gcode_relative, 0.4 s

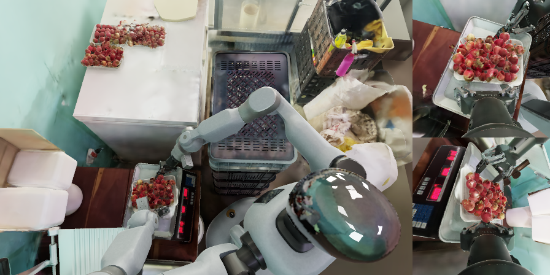R 466 266 130, 5 74 -67, 36 62 70, 0. L 336 351 120, 24 -10 -97, -35 -94 1, 98. Camera 108 225 1305, 31 -22 -93, -58 -81 0

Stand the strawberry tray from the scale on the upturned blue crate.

T1 G91 G1 X12.0 Y-3.5 Z-2.5
T2 G91 G1 X-7.5 Y6.8 Z-2.3 A0.0 B-0.1 C-2.8 S97.3
